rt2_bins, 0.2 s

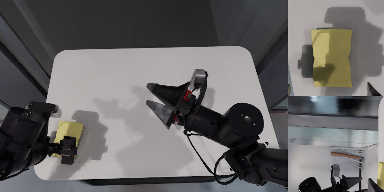R 281 -44 209, 48 87 2, 6 -1 -100, 87. L 215 206 97, 39 -5 -92, -15 -99 0, 87. Camera 74 -20 641, 44 -1 -90, -3 -100 0

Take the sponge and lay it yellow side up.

0 128 128 128 128 128 128 1 128 128 128 128 128 128 0
